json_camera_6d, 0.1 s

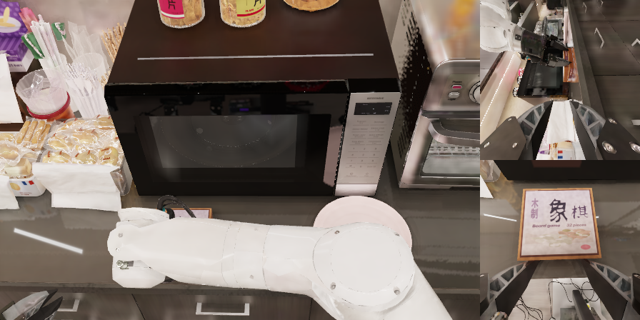R -118 201 928, 8 31 95, 100 1 -9, 69. L -331 246 867, 70 -56 44, 5 65 76, 28. Camera 847, -5 -65 -75
{"right": {"position": [-0.118, 0.201, 0.928], "rotation": [0.033, -0.951, 0.307, 0.996, 0.006, -0.090], "gripper": 0.069}, "left": {"position": [-0.331, 0.246, 0.867], "rotation": [0.714, 0.510, -0.480, 0.047, 0.649, 0.759], "gripper": 0.028}}

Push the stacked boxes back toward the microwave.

{"right": {"position": [-0.116, 0.186, 0.941], "rotation": [0.037, -0.952, 0.304, 0.996, 0.008, -0.094], "gripper": 0.070}, "left": {"position": [-0.331, 0.246, 0.867], "rotation": [0.713, 0.510, -0.481, 0.048, 0.650, 0.759], "gripper": 0.028}}
